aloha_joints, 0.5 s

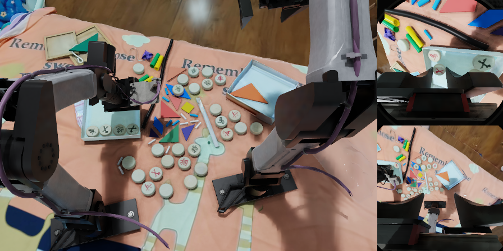R joints -11 86 111 -88 -4 -9, 276 -253 319, 45 -2 -89, -2 -100 1, 87. L joints -18 95 49 -20 12 84, 334 98 33, 31 -32 -90, -91 17 -37, 36. Camera -123 4 716, 43 -11 -90, -24 -97 0
[-0.306, 1.661, 0.851, -0.351, 0.218, 1.458, 0.41, -0.199, 1.509, 1.941, -1.535, -0.075, -0.166, 1.00]

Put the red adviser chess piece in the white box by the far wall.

[-0.302, 1.674, 0.849, -0.308, 0.218, 1.463, 0.00, -0.199, 1.509, 1.941, -1.535, -0.075, -0.166, 1.00]
